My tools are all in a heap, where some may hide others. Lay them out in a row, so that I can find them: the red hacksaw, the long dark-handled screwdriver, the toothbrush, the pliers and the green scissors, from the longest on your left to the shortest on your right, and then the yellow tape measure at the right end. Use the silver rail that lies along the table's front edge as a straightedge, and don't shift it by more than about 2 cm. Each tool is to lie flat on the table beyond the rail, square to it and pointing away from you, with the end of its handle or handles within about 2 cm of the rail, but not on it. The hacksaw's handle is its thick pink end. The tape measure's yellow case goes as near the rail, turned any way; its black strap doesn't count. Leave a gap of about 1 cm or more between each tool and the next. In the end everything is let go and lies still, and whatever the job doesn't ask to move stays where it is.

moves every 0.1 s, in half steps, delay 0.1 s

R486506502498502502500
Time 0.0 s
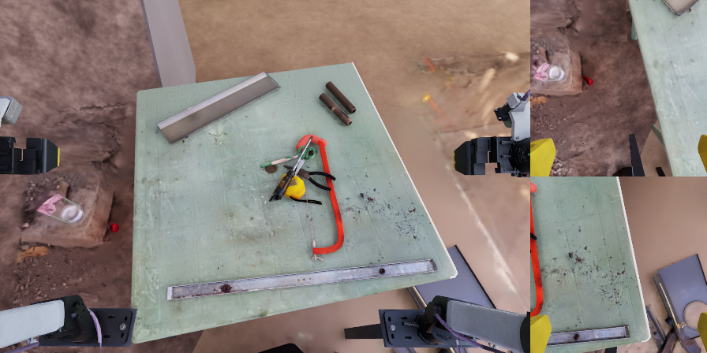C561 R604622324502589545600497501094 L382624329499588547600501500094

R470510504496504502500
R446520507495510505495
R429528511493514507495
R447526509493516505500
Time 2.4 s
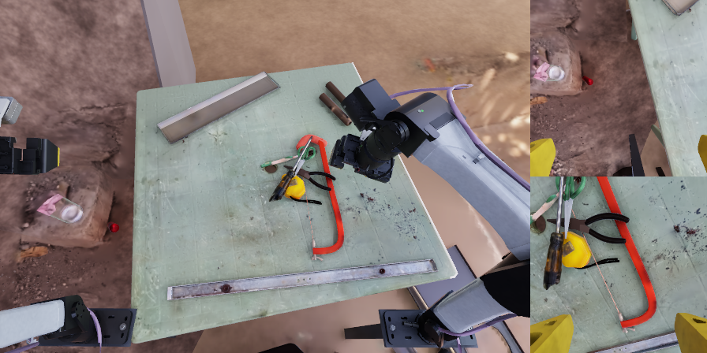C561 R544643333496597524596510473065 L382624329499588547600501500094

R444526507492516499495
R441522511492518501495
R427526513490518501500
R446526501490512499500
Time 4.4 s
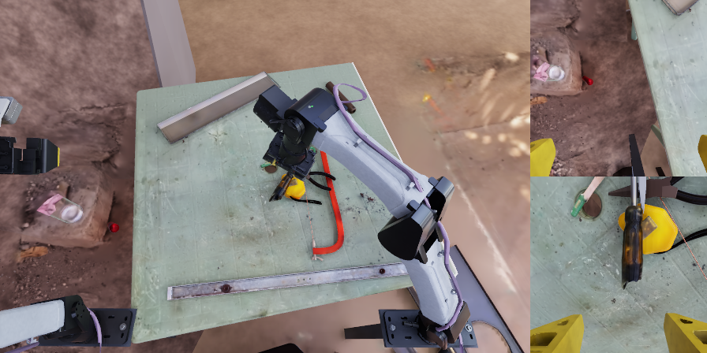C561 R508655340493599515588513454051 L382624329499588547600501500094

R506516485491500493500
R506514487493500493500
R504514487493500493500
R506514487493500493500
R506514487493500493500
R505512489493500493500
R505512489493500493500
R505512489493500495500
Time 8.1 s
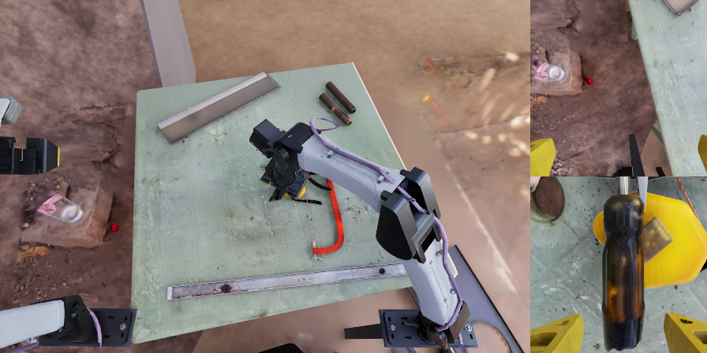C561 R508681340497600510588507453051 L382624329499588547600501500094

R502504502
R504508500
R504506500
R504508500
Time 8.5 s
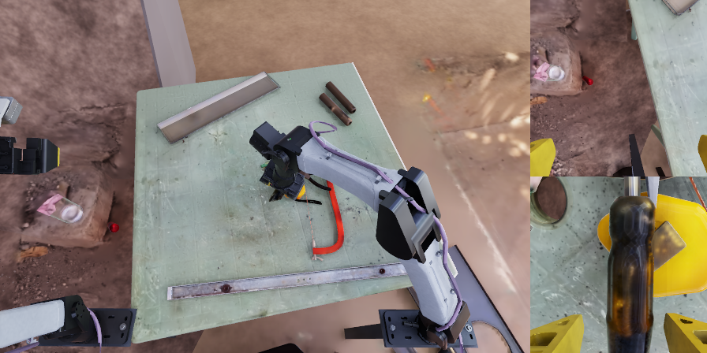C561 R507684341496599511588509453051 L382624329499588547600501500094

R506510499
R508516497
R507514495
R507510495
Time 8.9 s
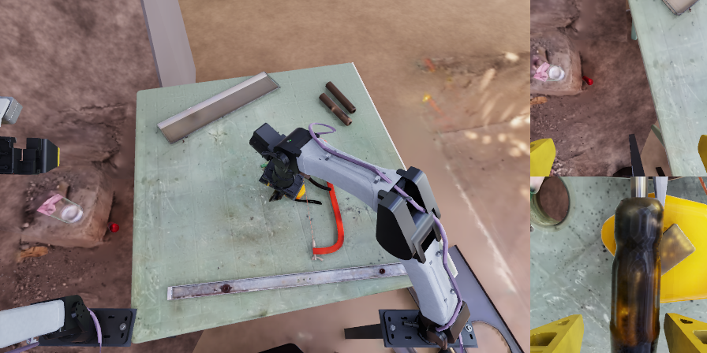C561 R506685342495599512588510453051 L382624329499588547600501500094

R507506495
R509506495
R509506495497498494500
R509506495
R509504495
R509504495
R509504495
R509504495
R509504495
R509504495
R509504495
R509504495
R507504495
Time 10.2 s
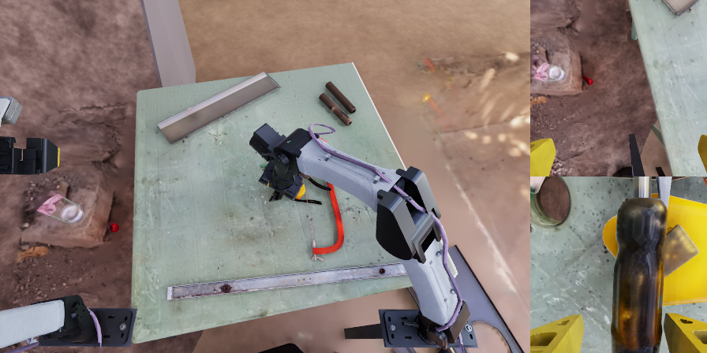C561 R506685342494599512588511454051 L382624329499588547600501500094

R508504497
R506504497
R506504499
R506504499
R506504499
R506504499
R506504499
R504504500
R504504500
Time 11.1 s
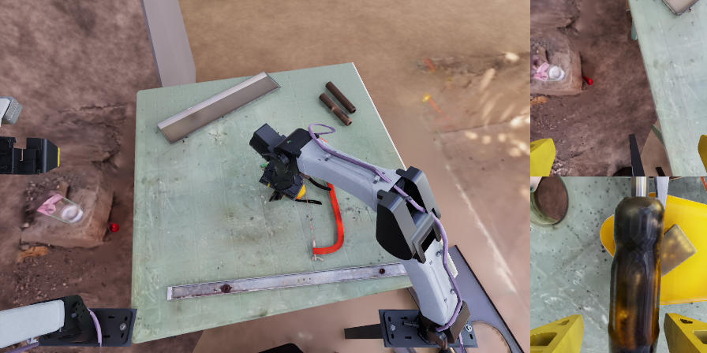C561 R506685341495599512588510454051 L382624329499588547600501500094

R504502500
hold
hold
R502502500500500500460
R502504502500500500460
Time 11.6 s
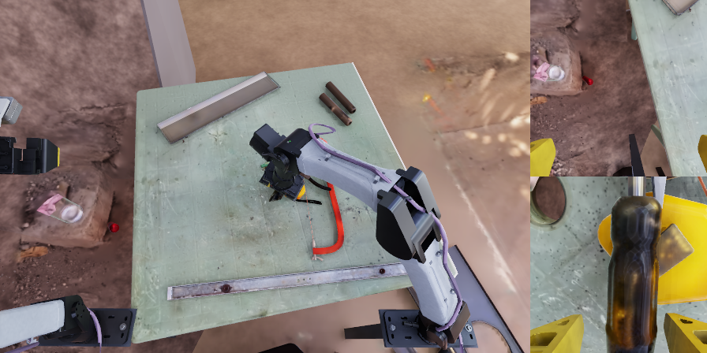C561 R507685341495599511588509454043 L382624329499588547600501500094

R502502502500500500465
R502502502500500500465
R502502502500500500465
R502492502
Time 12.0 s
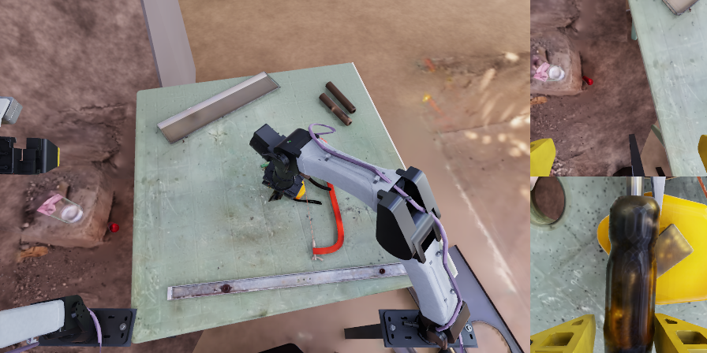C561 R507685341496599511589509454036 L382624329499588547600501500094

R502482502
R500462502
R500442502
R497428506
R497428504
R500450502
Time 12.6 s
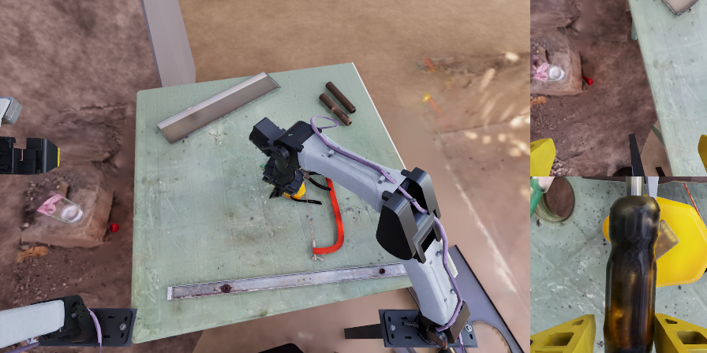C561 R507678341496599511589509455036 L382624329499588547600501500094

R502470500
R502486500
R498488502
R495486507
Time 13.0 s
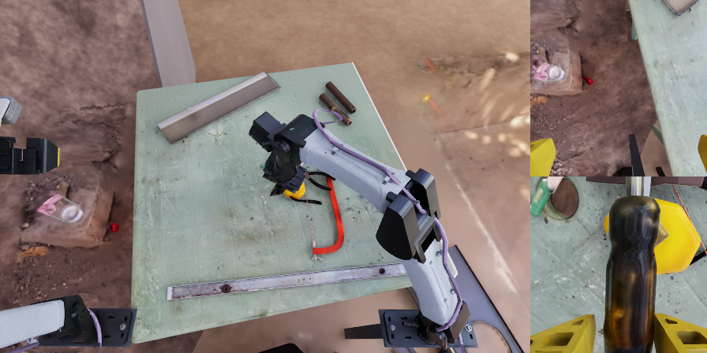C561 R508675340497599510589507454036 L382624329499588547600501500094

R493488509
R493488509
R493488509
R493486509
R493488509
R493488509
R493488509
R493488509
R493488509
R493488509
R493488509
R493490507
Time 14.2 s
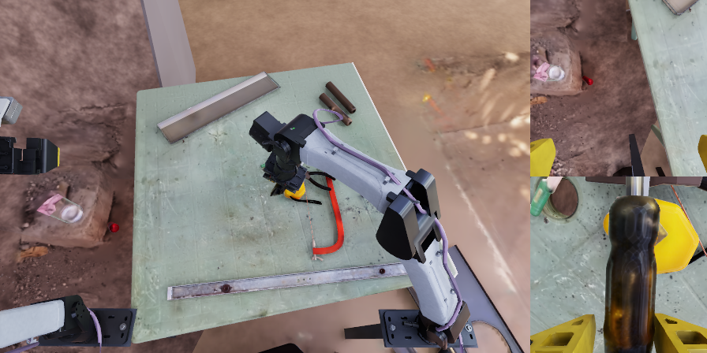C561 R507675341497599510589507454036 L382624329499588547600501500094

R495494505
R498496502
R498496502
R498498502
R498498502
R498498502
R498498502
hold
R490500487500496500490
R482502472498490502490
R471506445498480502490
R462512422496472502490
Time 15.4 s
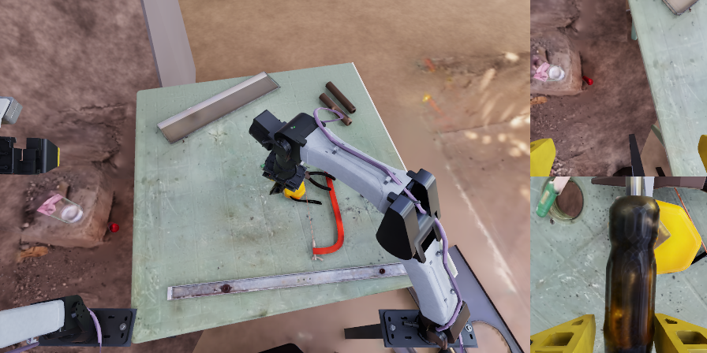C561 R507675340497599510589507455036 L382624329499588547600501500094

R456500421497470504490
R448482424499468510490
R447474428502470514490
R452478421501468512490
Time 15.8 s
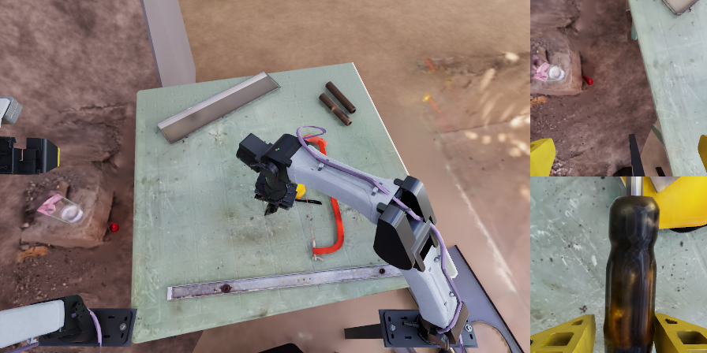C561 R502680328498600505595503469036 L382624329499588547600501500094

R460480435501474510490
R457484431499472510490
R457486429497472510490
R456488419497468510490
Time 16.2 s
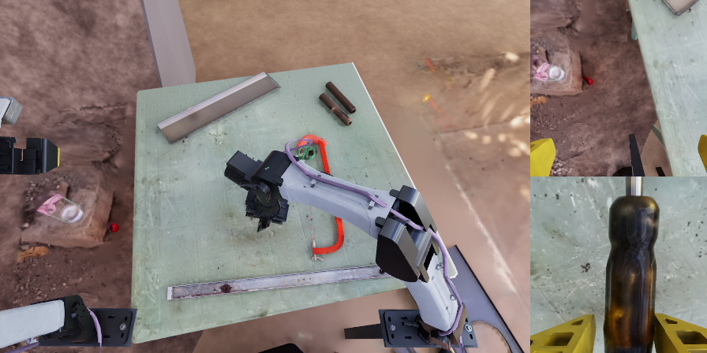C561 R496681317497600504598504482036 L382624329499588547600501500094

R461484428497472510490
R459484427497472510490
R459486427497472510490
R461488426497472508490
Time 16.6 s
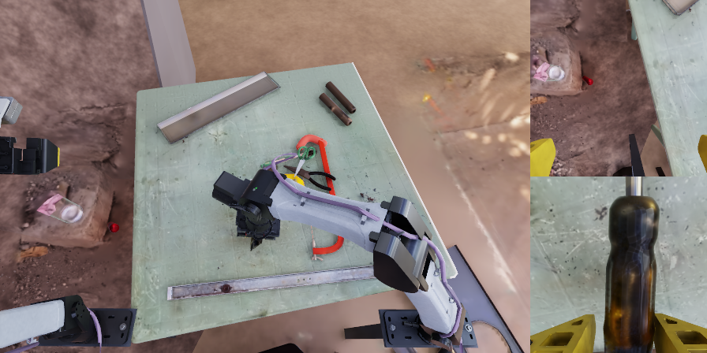C561 R491682306495600501600505496036 L382624329499588547600501500094

R468506436497476506490
R475518449497482506490
R484528466497488504490
R489522477497492504490
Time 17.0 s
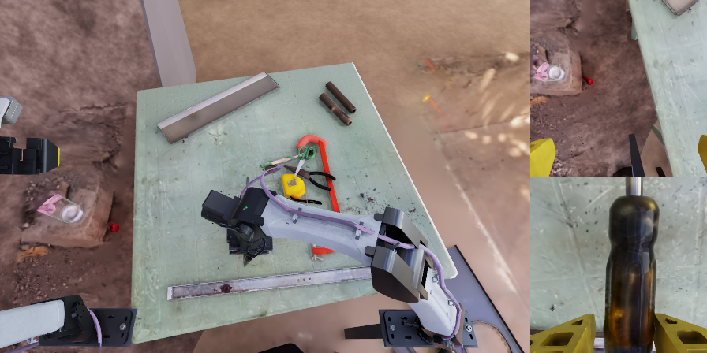C561 R486684297494600499600506508036 L382624329499588547600501500094

R490522485499494504490
R493526489499496504490
R497530488
R497528488
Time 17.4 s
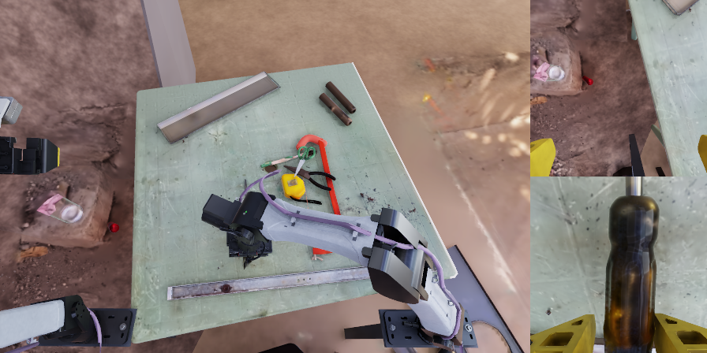C561 R486687297493600500599507509036 L382624329499588547600501500094

R495526489
R495526489
R497530488
R498528486
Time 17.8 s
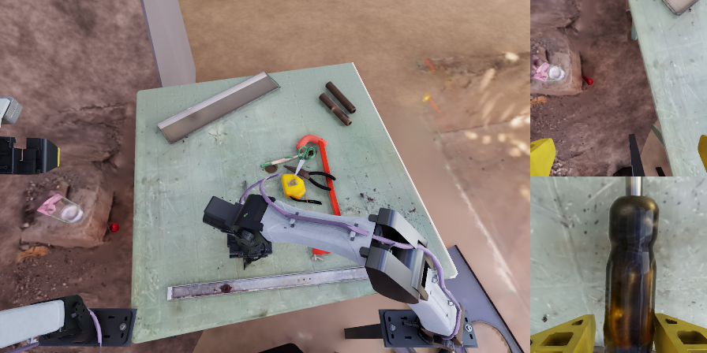C561 R485689297492600500599508509036 L382624329499588547600501500094

R498524486
R500522486
R500520486496496499490
R502520486496496499490
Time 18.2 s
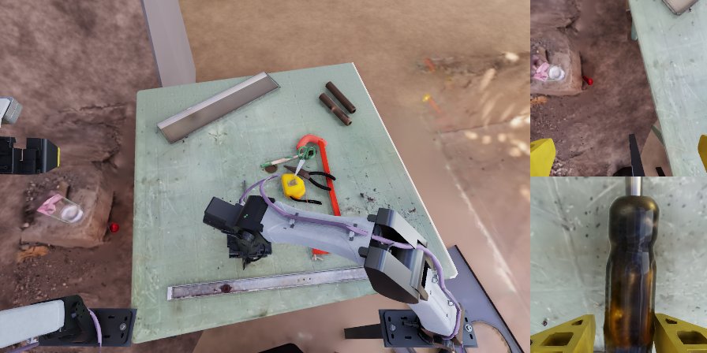C561 R485689297491600501599509509036 L382624329499588547600501500094

R502520486496496499490
R502520484496498499490
R502520484494498499490
R502520484494498497490
R502518484494498497490
R502518484494498497490
R502518484494498497490
R502518484494498497490
R502518484494498499490
R502516486
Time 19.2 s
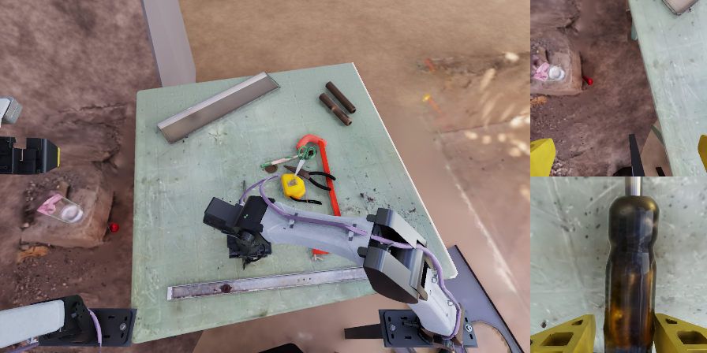C561 R485690297491600501599509509036 L382624329499588547600501500094

R502512488
R502512488
R502512488
R502512488
R502512488
R502512488
R502508488
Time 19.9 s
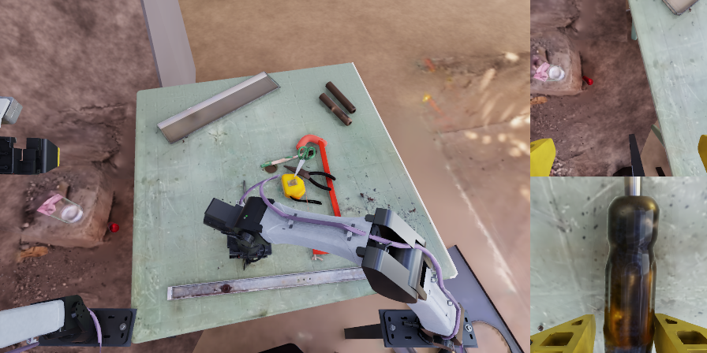C561 R485691297491600500599509509036 L382624329499588547600501500094

R500506488
R502506488
R500500488
R499492488
R494494487
R490496487
R491494489
R491494491
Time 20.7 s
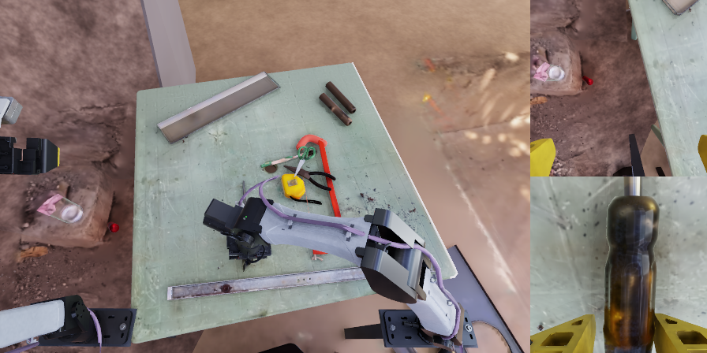C561 R485691297491600500599509510036 L382624329499588547600501500094

R493494493
R493494493
R493494495
R493494495
R493494495
R493494493
R493494493
R493494495
R493494495
R493494495
R493494495
R493494495
R495494495
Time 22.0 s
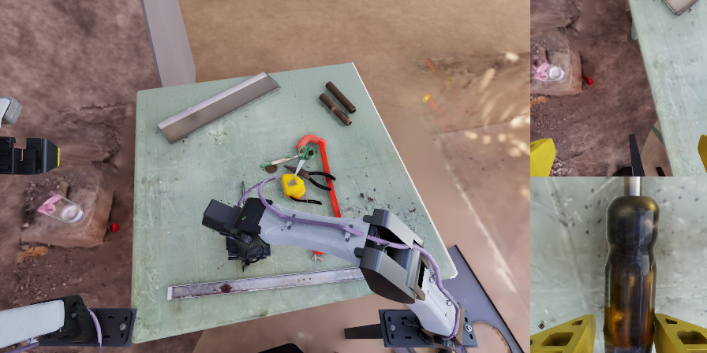C561 R484691296491600499599509510036 L382624329499588547600501500094

R498494496
R500496500
R500496504
R501496506
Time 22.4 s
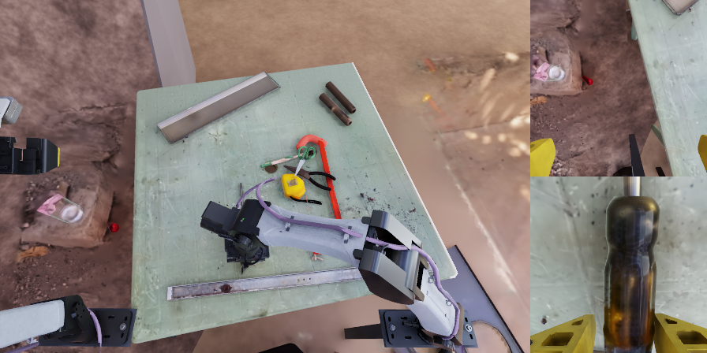C561 R484691295491600498599509511036 L382624329499588547600501500094

R500496504
R501494506
R501494506
R501496506
R501496506
R500494504
R501496506502502500517
R501496506502502500517
R501494506502500500516
R503496508
R501496510
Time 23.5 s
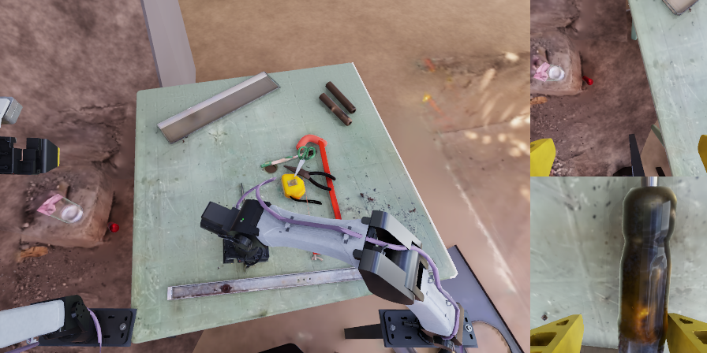C561 R483691294491600497599509511051 L382624329499588547600501500094

R501496510
R503478510
R505462511
R510428513
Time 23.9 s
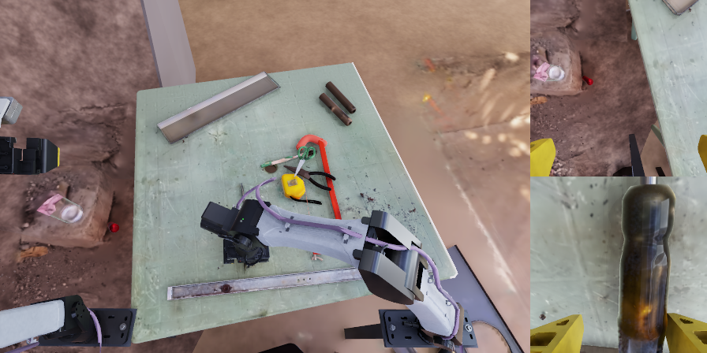C561 R484691294492600496599509511052 L382624329499588547600501500094

R514400516506498501500
R533400534511482505500
R551408550513468506500
R562430563517456508495
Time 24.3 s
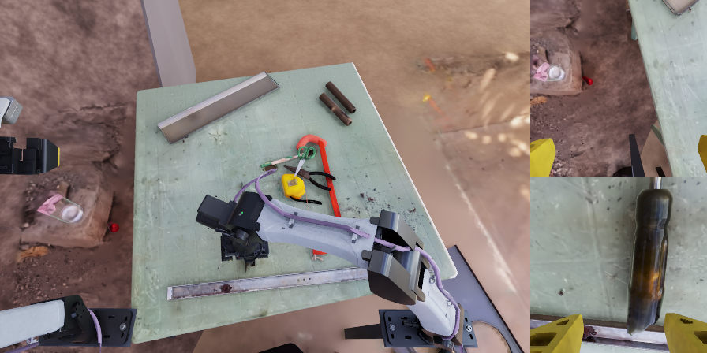C561 R484682295491600496598509516052 L382624329499588547600501500094

R568450574519450508495
R566470572521446507495
R557474569521442507500
R549470570524440511500
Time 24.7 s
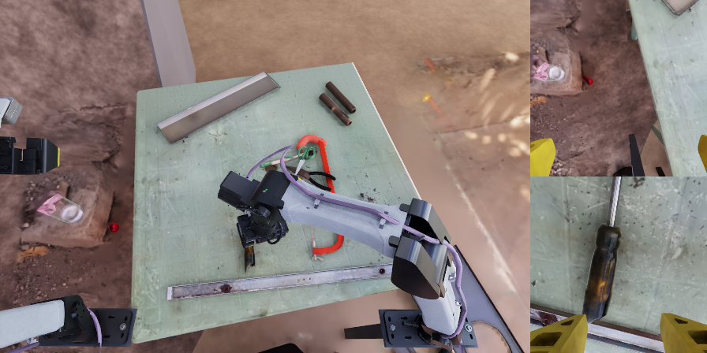C561 R495678303491600498593509537046 L382624329499588547600501500094

R543466573526440515500
R545464573526440515495
R543464573526440515495
R541464573528438513495
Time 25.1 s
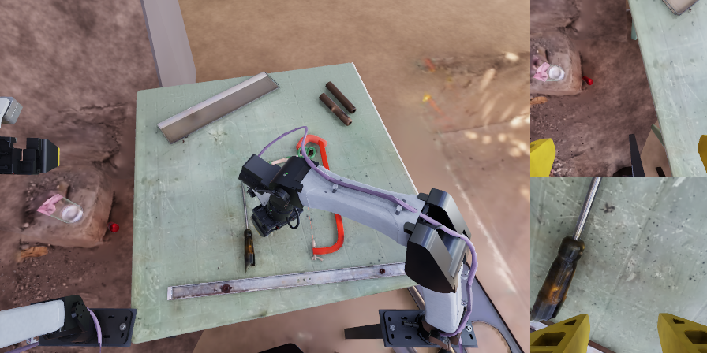C561 R503678312488599502579509561042 L382624329499588547600501500094

R543466571528438513500
R545468567528438513500
R547468567528440513500
R545466567530440510500
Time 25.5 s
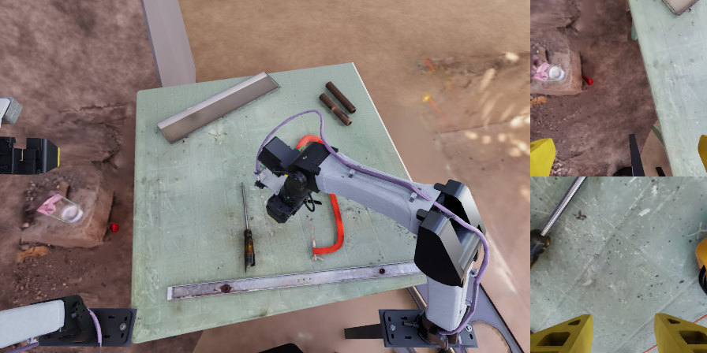C561 R511677321483599505559506581039 L382624329499588547600501500094

R543466567532440510500
R542466563532440510494
R544466561530440510494
R546466563532440510494
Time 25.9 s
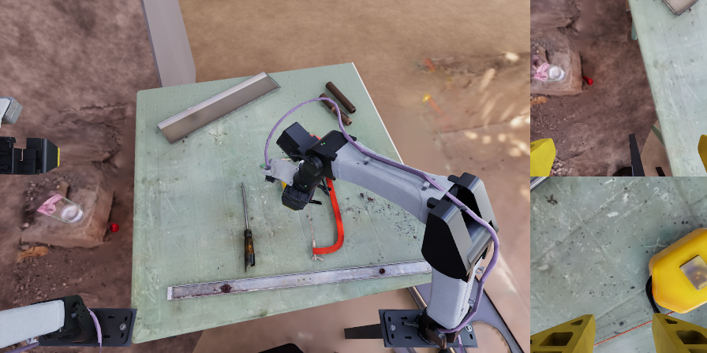C561 R518677331479597509535499594035 L382624329499588547600501500094

R546466563531440508500
R544466561531440508500
R544466559531440508500
R542466561533440508500
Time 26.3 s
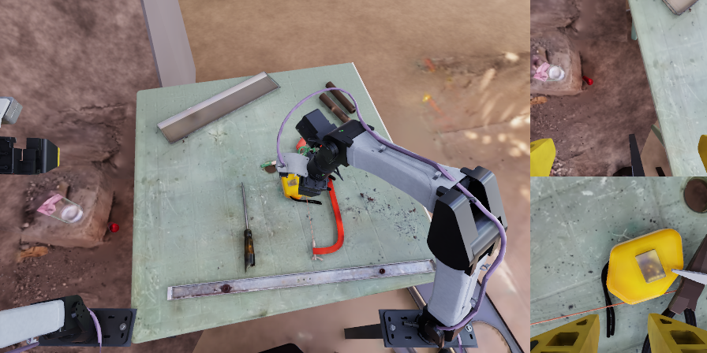C561 R526677339474596511509491599030 L382624329499588547600501500094

R540464563533440508500
R538464566535440506494
R539468568535442506494
R540478565533442504494
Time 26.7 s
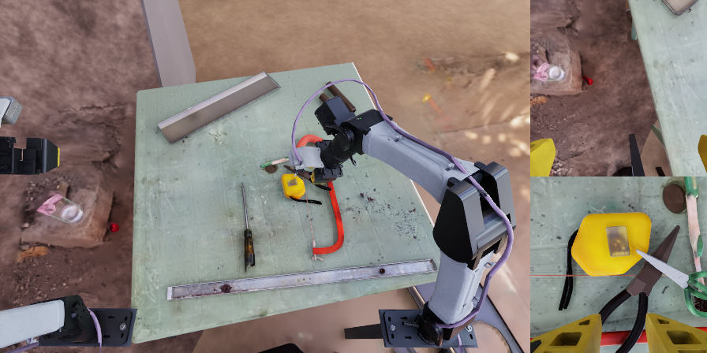C561 R534674348469594515483479596026 L382624329499588547600501500094

R544488563531442502500
R544490561530444500500
R541490555528450500500
R529488541522462501500
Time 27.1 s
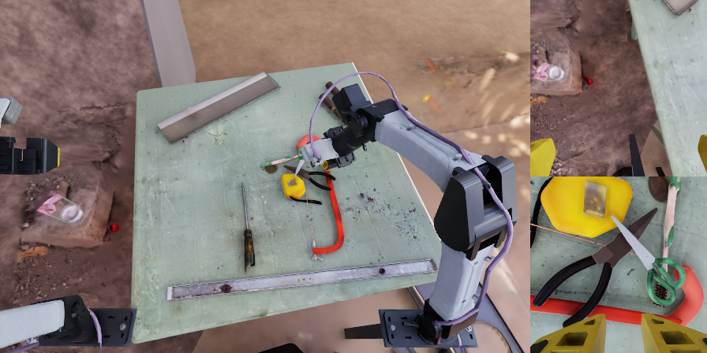C561 R541673358464591518459467585022 L382624329499588547600501500094

R522492533520468501500
R518496530516472500500
R516500530516476500500
R512502529512484500500
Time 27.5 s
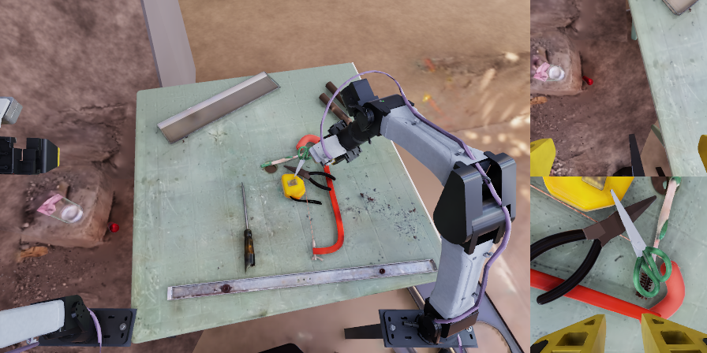C561 R544673363461590519446461574022 L382624329499588547600501500094

R508506519508490501500
R502506518506496503500
R502508516506498503500
R500508516506500503500
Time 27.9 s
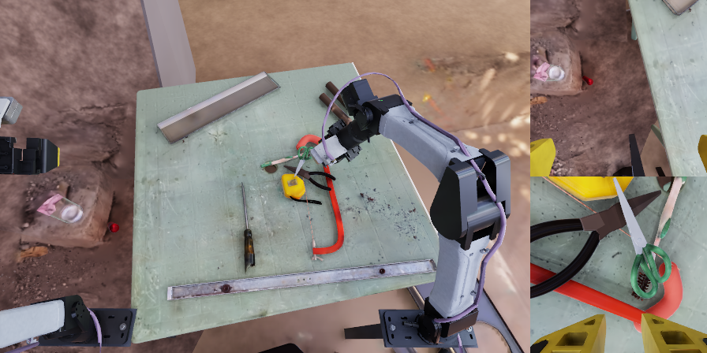C561 R544676365460590519442459570022 L382624329499588547600501500094

R502508514
R505508509
R507506507
R509506505
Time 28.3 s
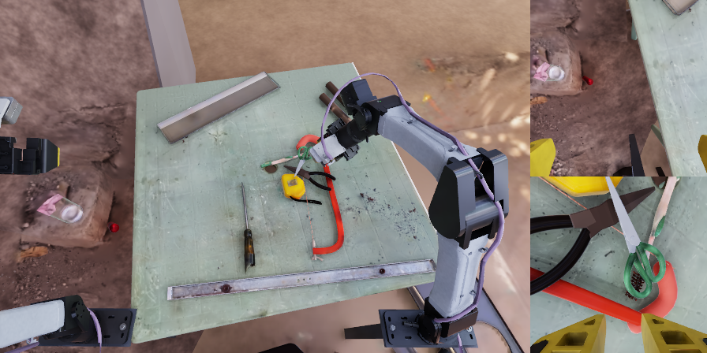C561 R543676366460589521442457569022 L382624329499588547600501500094

R508506503
R510506503
R508506503
R510506503
R510506503
R510506503
R508506501
R508506501
R506506499
R508506499
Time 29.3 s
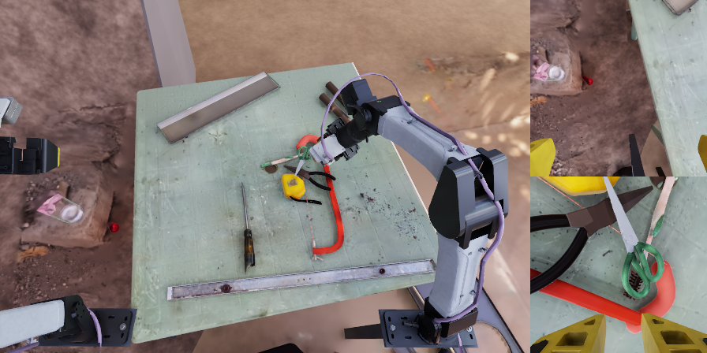C561 R543676367459589521442457569022 L382624329499588547600501500094

R506506499
R506502501
R506500503
R506500501
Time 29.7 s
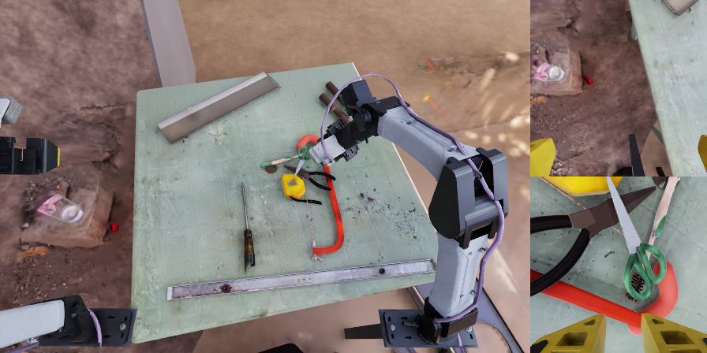C561 R543677366459589521442457569022 L382624329499588547600501500094

R506500501
R506500501
R506500501
R506500501
R506500501
R506500501
R504498501
hold
R498496500
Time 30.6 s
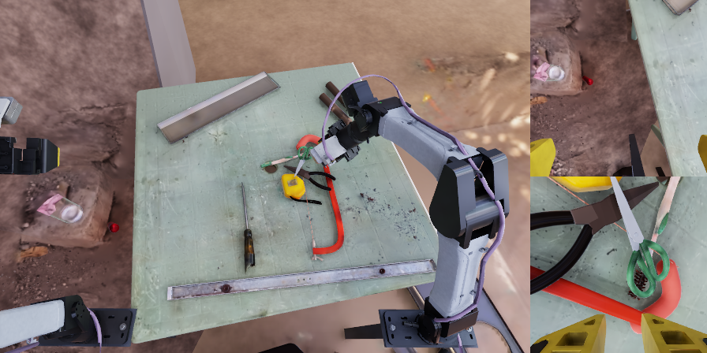C561 R544677366459589521442457570022 L382624329499588547600501500094

R498496500
R494496503503500496500
R491498505505498489500
R485502510508498481511
R482504516511498472511
R476504517512498468516
R480504517512498466510
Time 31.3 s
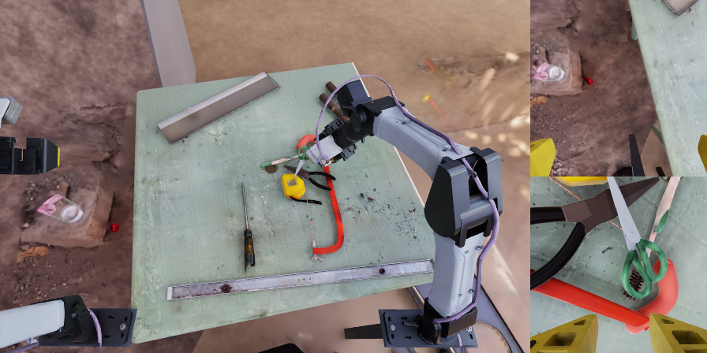C561 R542678368465591523439459567035 L382624329499588547600501500094

R488504516510498465515
R492504517509500463510
R494504515509498461514
R494504513509498461509
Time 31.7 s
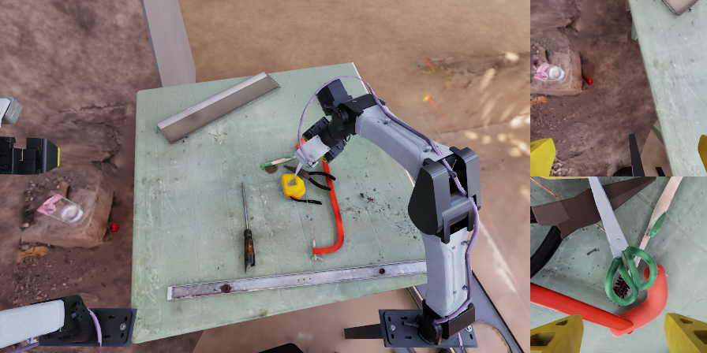C561 R537679371477593527432464564054 L382624329499588547600501500094

R493508511509496461514
R495510511507496463509
R503508506504496469505
R509508505503498477500
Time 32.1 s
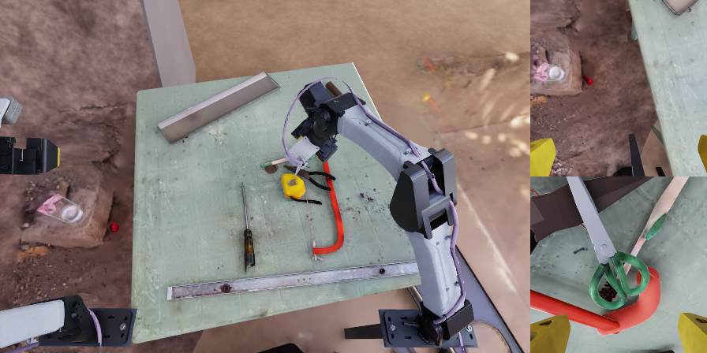C561 R534680373489595531425472560069 L382624329499588547600501500094

R512508502502500484500
R511508505502500488500
R505512507503500490500
R503514508503500492500
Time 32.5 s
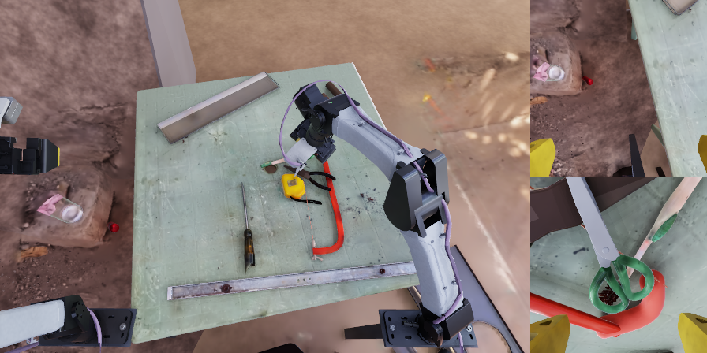C561 R534682374494595531424476560069 L382624329499588547600501500094

R503508508503500492500
R503500506503500494500
R503496506505500493500
R501494506505500493500
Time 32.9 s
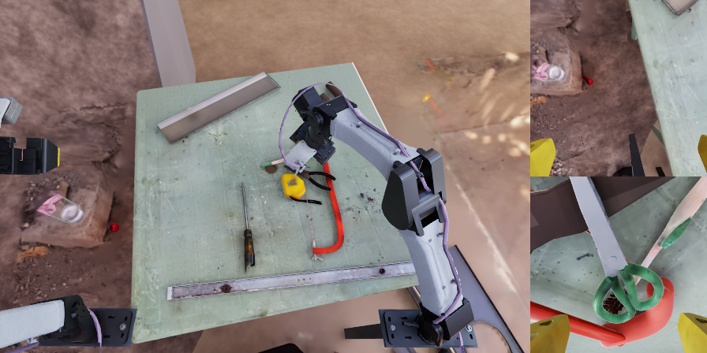C561 R535685374495595529423478560069 L382624329499588547600501500094

R501494506505500493500
R501494506505500495500
R501494506505500495500
R501494506505500495500
